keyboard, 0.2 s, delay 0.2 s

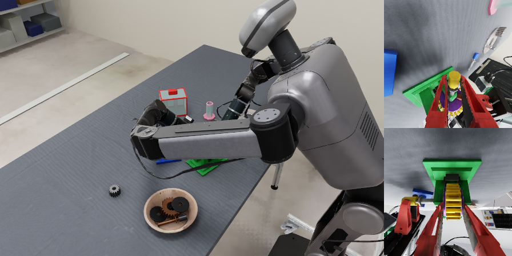R 92 819 930, -49 77 -42, 65 0 -76, 34. L 11 836 984, 64 74 22, 57 -64 51, 20. Camera 906, 0 63 78, 100 0 0

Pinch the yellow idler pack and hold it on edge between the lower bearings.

R> x34 L> s1 x20
